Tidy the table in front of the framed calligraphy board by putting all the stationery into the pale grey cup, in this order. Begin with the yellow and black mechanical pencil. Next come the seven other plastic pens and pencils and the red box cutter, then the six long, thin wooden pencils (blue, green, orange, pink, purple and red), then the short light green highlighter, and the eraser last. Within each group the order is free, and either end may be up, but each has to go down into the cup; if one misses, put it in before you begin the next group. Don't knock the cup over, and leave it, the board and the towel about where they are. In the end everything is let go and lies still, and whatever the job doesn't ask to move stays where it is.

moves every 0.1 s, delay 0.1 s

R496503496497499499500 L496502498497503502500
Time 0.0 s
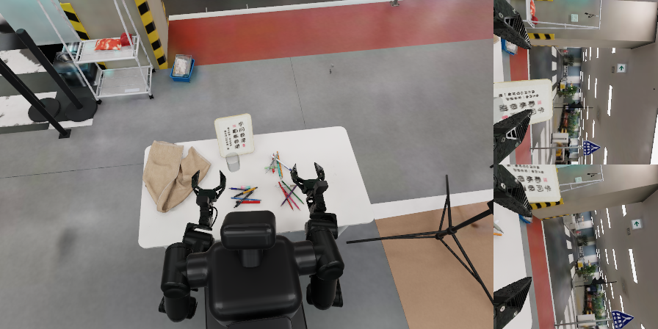C561 R560805426485501599598516514095e565800275 L450798414501487599600497498095e431802265

R492505492494499498500 L493504496495505503500
R484509482488497495500e530490486 L482507492490510507500e451485492
R477513474482495493500e540487486 L477512489485515510500e436477492
R470514469480493491500 L471508487484517514500
R469512468480494491500 L470509486483517513500
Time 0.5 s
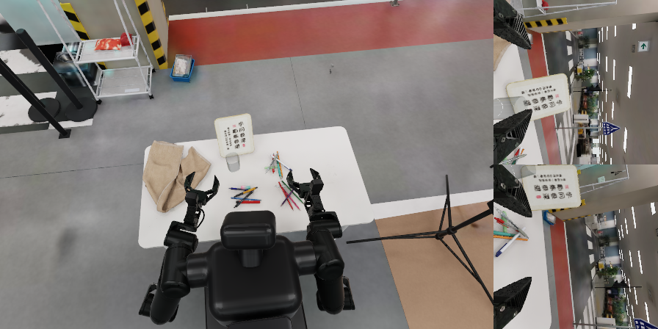C561 R552813416482529594598511516095e574798273 L443804410523510597597506476095e411794263

R469512468480494492500e520499515 L468509487483517513500
R470509470480494492500e513505529 L467510488483517514500
R472510471480494491500 L467510488483518514500
R471507474481494492500 L467509489484518513500
R469507475481495493500 L465510490483517513500
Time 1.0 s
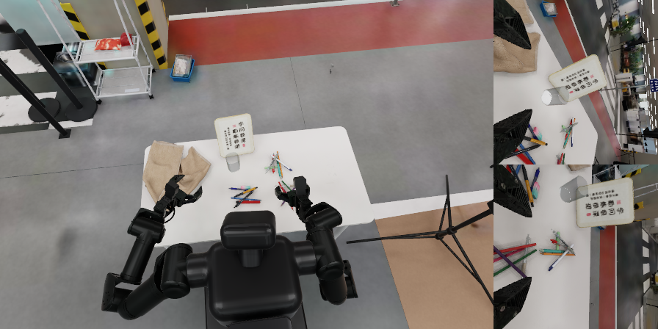C561 R539823400481564575598503522095e578799282 L431811402546543578582512445095e387777268

R469506476482495494500e507502564 L466511490483517513500
R475518468476495490500e545486569 L467511490483517513500
R472521459470493488500e586457590 L468514489482517513500
R477524455467493486500e600434604 L471511491485515512500
R493535449464495481500e587423606 L475507494488512510500
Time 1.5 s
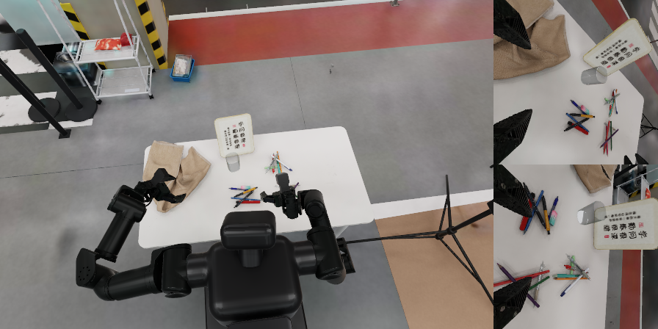C561 R516821391473578557594509532095e583796307 L415818394553576539555504417095e373758285

R516540457470498479500e559432581 L485505497492508506500
R526532473480501482500e533451552 L491502500495504503500
R516513495494500491500 L497501500498502501500
L498500501
hold
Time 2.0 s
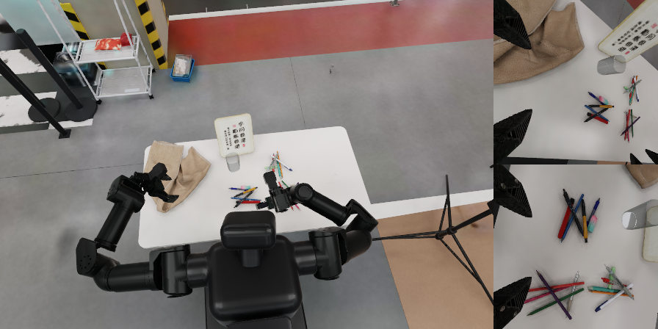C561 R519832380488594532594500533095e601779331 L411820393551581528548500412095e372755291

hold
hold
R497501501500496498460
R493501503500493497460
R484500507500485495460e487487531
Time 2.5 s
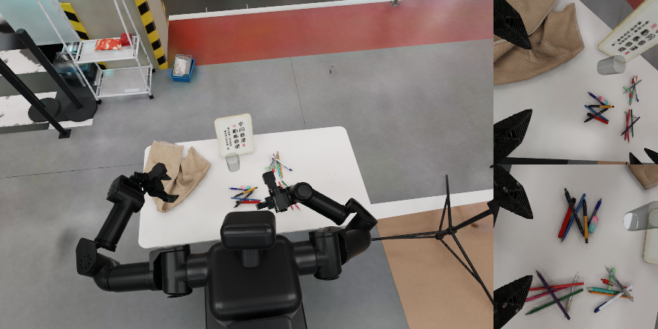C561 R519832380489594531593499537083e599778334 L411820393551582528548500412095e372755291

R478500510500478493460e479481542
R475497515501475492472
R472496515501474492482
R470494514501474492492e461473544
R470493513500474491500e459466543
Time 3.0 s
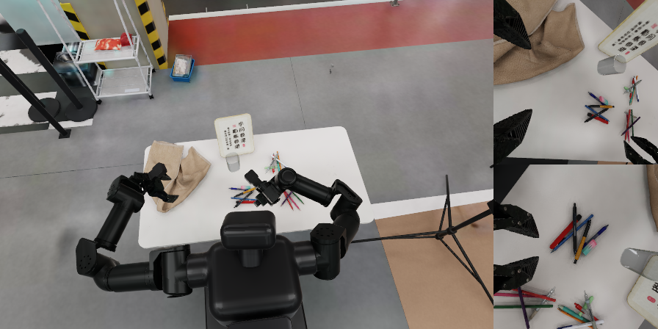C561 R508832384489596526570489570034e586771351 L411820393551582528548500412095e372755291

R473492515501473490500
R472492514501473491500
R471493513501474492500
R470494513500474492500e456453524
R471494514501473491500e460443521
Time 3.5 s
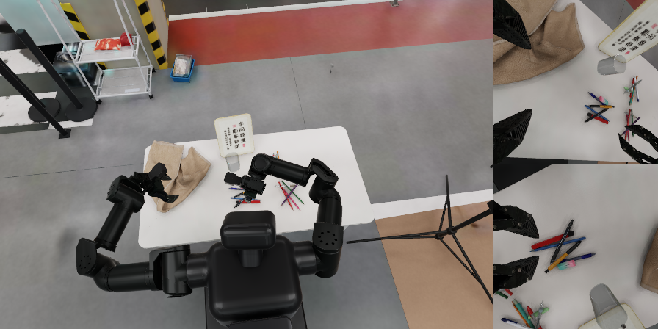C561 R494831389493598521529482594032e564757366 L411820393551582528548500412095e372755291

R472495516502470490500e459440516
R472502515502467489500e457438511
R472508516501464488500e454439506
R482514514501465487500e459450502
R492518512502467487500e467465498
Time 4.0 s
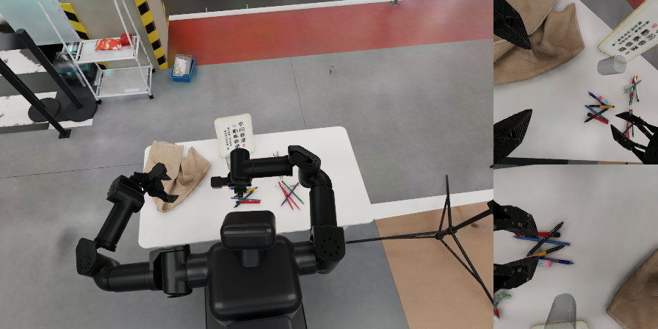C561 R482833394495598518489482598032e550737372 L411820393551582528548500412095e372755291

R502515507502478490500e481483498
R505510502501490494500
R501504500500496498500
hold
hold
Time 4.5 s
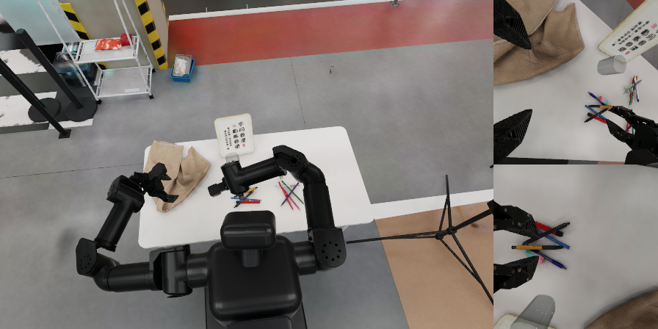C561 R481838396502598519461483591032e542729372 L411820393551582528548500412095e372755291

hold
hold
R499506501500500500485
R499512502500500500485
R500526504500500500489
R501536507e498532497
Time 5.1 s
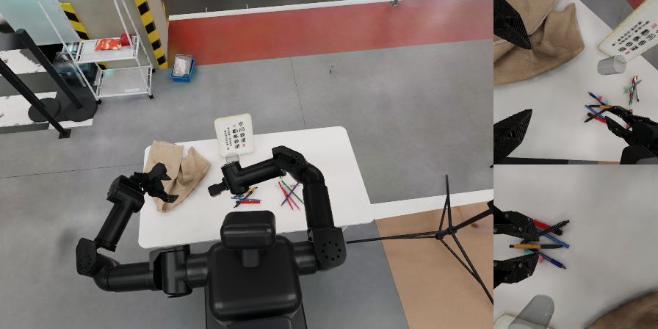C561 R481841398501598519461483591021e541731371 L411820393551582528548500412095e372755291

R503538506e500536496
R503537501
R501526501
R502519501
R500511500
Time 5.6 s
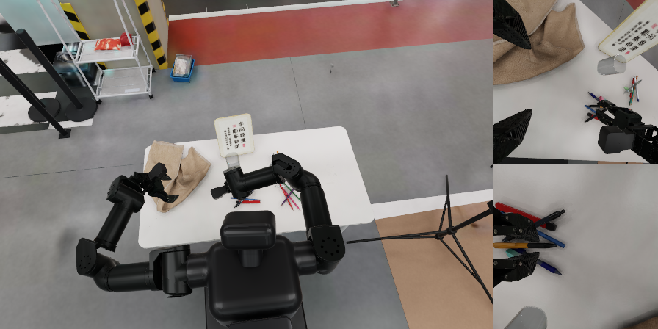C561 R481857401501598520461482590018e541744370 L411820393551582528548500412095e372755291

R501507500e504514497
R500503499e504512498
R501503496
R500502496
R500502496
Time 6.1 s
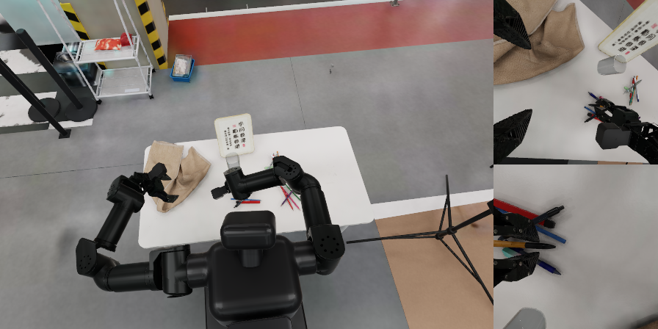C561 R481858402501598520461482590018e541747369 L411820393551582528548500412095e372755291

R500502496
R500502496
R500502497
R500502497
R501502496499500500482
R501502496499500500482
R501502497500500500488
R501502497500500500491
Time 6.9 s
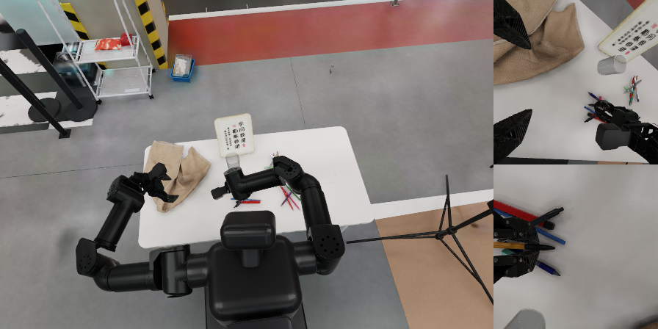C561 R481858401501598520461482591010e541747369 L411820393551582528548500412095e372755291

R501502497500500500491e503508499
R501502498499500500491e503507499
R501502497
R501502497
R501502498
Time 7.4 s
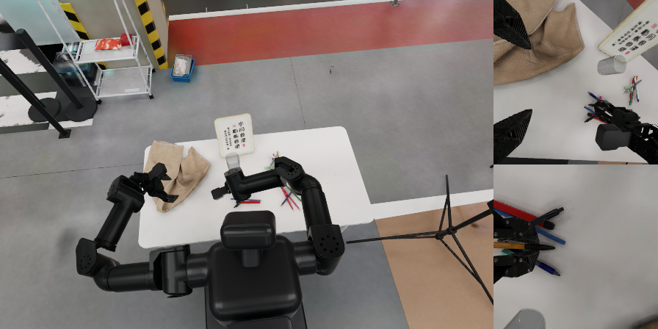C561 R481858401501598520461482590010e542748369 L411820393551582528548500412095e372755291

R501502498
R501502498
R501502498
R501496497
R501490497
R499475499500501503491
R498463502501502506491
R498459507502506515491e547498504
